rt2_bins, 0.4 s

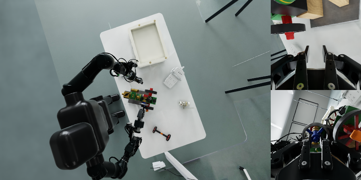R 367 -5 197, 52 86 1, 23 -13 -96, 24. L 410 181 112, 43 -49 -76, -59 48 -65, 34. Camera 334 84 1414, 1 4 -100, 95 -32 0

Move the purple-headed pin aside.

0 128 128 128 128 128 128 196 109 148 115 160 129 81 156
